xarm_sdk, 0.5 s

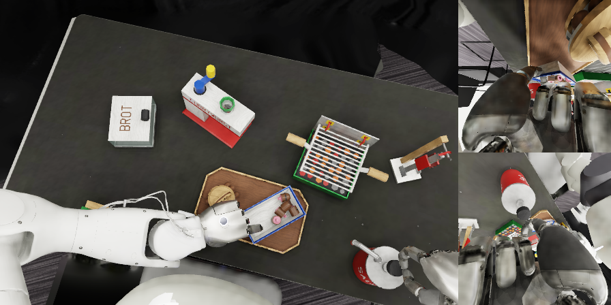R 338 -311 181, -6 25 -97, -98 -21 0, 0, tips -34 -98 191, -33 -101 193, -17 -80 100, 3 -81 93, 21 -87 83. L 318 2 45, 15 -35 -92, 72 -60 35, 0, tips -28 98 190, -29 105 191, -12 80 100, 7 81 93, 26 87 83. Camera 251 30 972, 25 9 -96, 33 -95 0
right.set_servo_cartesian([337.9, -311.1, 180.7, 179.7, 14.7, -77.7])
right.set_gripper_position(0)
right.move_thumb(-34.2, -97.6, 191.4)
right.move_index(-33.1, -100.9, 192.6)
right.move_middle(-17.2, -80.0, 99.7)
right.move_ring(3.1, -81.3, 93.5)
right.move_little(21.3, -87.0, 82.9)
left.set_servo_cartesian([318.1, 2.3, 45.0, 159.2, 9.1, 46.4])
left.set_gripper_position(1)
left.move_thumb(-28.0, 97.7, 190.0)
left.move_index(-28.6, 104.7, 190.7)
left.move_middle(-12.5, 79.7, 100.4)
left.move_ring(7.5, 81.5, 93.4)
left.move_little(25.6, 87.2, 82.6)

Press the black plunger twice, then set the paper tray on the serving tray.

right.set_servo_cartesian([337.8, -311.1, 180.7, 179.8, 14.7, -77.7])
right.move_thumb(-34.3, -97.3, 191.6)
right.move_index(-33.0, -100.4, 192.4)
right.move_middle(-17.1, -79.9, 99.8)
left.set_servo_cartesian([318.9, 1.8, 31.3, 159.1, 9.1, 46.4])
left.set_gripper_position(215)
left.move_thumb(-30.2, 93.8, 192.8)
left.move_index(-29.8, 108.6, 193.0)
left.move_ring(7.5, 81.3, 93.5)
